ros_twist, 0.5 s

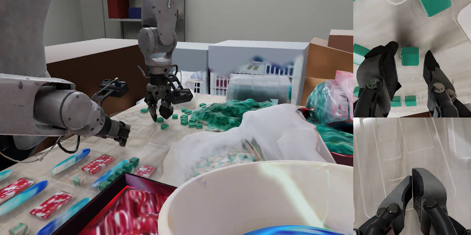R 276 55 31, 12 82 -57, 99 -14 0, 0. L 299 254 18, 0 0 -100, -60 -80 0, 26. Camera 627 -610 352, -28 90 -34, 96 30 -1

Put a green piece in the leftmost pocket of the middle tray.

right_twist: {linear: {x: 0.000, y: 0.000, z: 0.000}, angular: {x: 0.00, y: 0.00, z: 0.00}}
right_gripper: {position: 0.000}
left_twist: {linear: {x: 0.001, y: -0.001, z: 0.000}, angular: {x: 0.00, y: 0.00, z: -0.01}}
left_gripper: {position: 0.000}
